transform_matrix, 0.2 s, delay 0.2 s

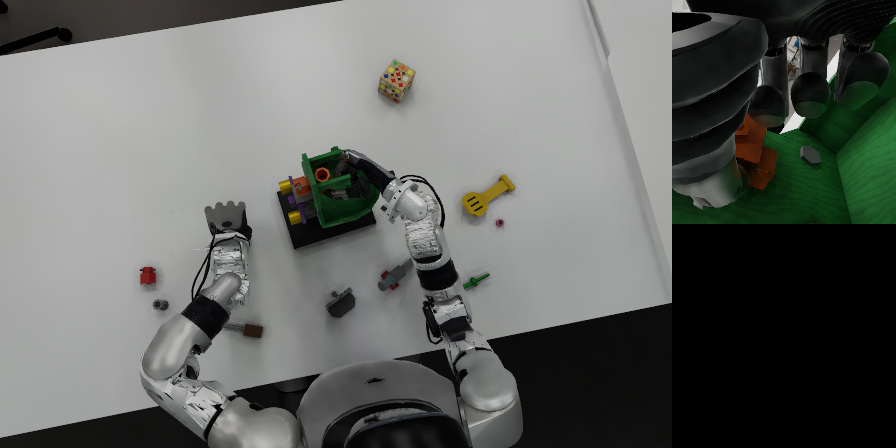R 377 16 174, -11 95 -30, -99 -12 0, 31, tips -9 -78 133, -10 -122 133, 2 -77 89, 16 -82 84, 33 -86 75. L 364 190 30, -2 -1 -100, 100 6 -2, 28, tips -6 76 134, -7 117 133, 3 80 84, 18 83 80, 32 84 73. Camera 136 38 864, 24 -4 -97, -17 -99 0
right matrix: 0.032 -0.993 -0.112 0.377 -0.297 -0.117 0.948 0.016 -0.954 0.003 -0.298 0.174; gripper: 0.031; thumb: -0.009 -0.078 0.133; index: -0.010 -0.122 0.133; middle: 0.002 -0.077 0.089; ring: 0.016 -0.082 0.084; little: 0.033 -0.086 0.075
left matrix: -0.059 0.998 -0.017 0.364 0.998 0.059 -0.009 0.190 -0.008 -0.018 -1.000 0.030; gripper: 0.028; thumb: -0.006 0.076 0.134; index: -0.007 0.117 0.133; middle: 0.003 0.080 0.084; ring: 0.018 0.083 0.080; little: 0.032 0.084 0.073

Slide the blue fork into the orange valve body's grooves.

right gripper: 0.017; index: -0.010 -0.121 0.133
left matrix: -0.069 0.997 -0.015 0.364 0.998 0.069 0.000 0.193 0.001 -0.015 -1.000 0.009; gripper: 0.022
